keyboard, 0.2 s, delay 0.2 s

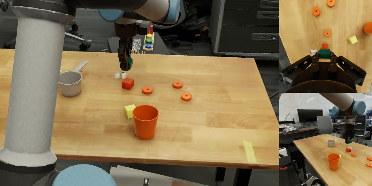R -43 654 1112, -1 100 -1, -19 -1 -98, 36. Camera 757, 0 58 82, 100 0 0

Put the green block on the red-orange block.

> x36
